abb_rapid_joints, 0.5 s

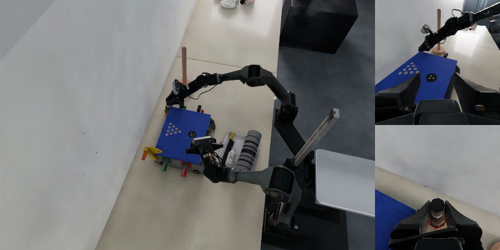R joints 5 134 -106 56 20 -63, 628 -174 124, 75 34 -57, 41 -91 -1, 25. L joints -11 102 -62 87 -51 -58, 403 59 223, 41 -85 -34, -90 -43 0, 62. Camera 316 639 1234, 13 -52 -84, -97 -25 0
T_ROB_R: MoveAbsJ [4.9,133.8,-106.1,55.7,19.8,-63.3], vmax, fine, tool0;
T_ROB_R: g_MoveTo 25.2;
T_ROB_L: MoveAbsJ [-11.0,102.0,-61.7,86.8,-51.2,-58.4], vmax, fine, tool0;
T_ROB_L: g_MoveTo 62.1;

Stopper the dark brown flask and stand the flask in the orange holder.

T_ROB_R: MoveAbsJ [4.9,133.4,-106.3,54.9,20.6,-63.5], vmax, fine, tool0;
T_ROB_R: g_MoveTo 39.9;
T_ROB_L: g_MoveTo 61.8;
